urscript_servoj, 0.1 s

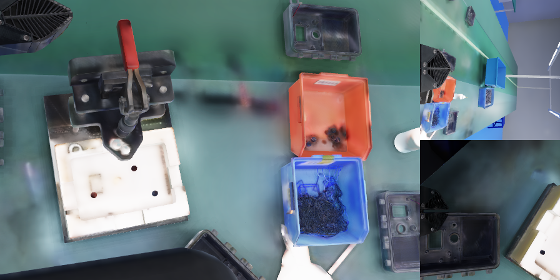R joints 86 -24 -8 -152 18 37 27, 35 -243 58, 23 24 -94, 70 -72 -2, 4. L joints -7 40 -11 -143 41 46 -37, 347 -16 380, 22 -95 -21, -97 -23 0, 0. Camera 147 -3 866, 17 -29 -94, -6 -96 28
servoj([1.5024, -0.4247, -0.1378, -2.6535, 0.3152, 0.6482, 0.4658]) # right
rq_move(245) # right
servoj([-0.1211, 0.6921, -0.1923, -2.5021, 0.7091, 0.7946, -0.6498]) # left
rq_move(255) # left

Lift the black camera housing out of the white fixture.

servoj([1.4913, -0.3581, -0.1229, -2.5981, 0.2872, 0.6029, 0.4103]) # right
rq_move(255) # right
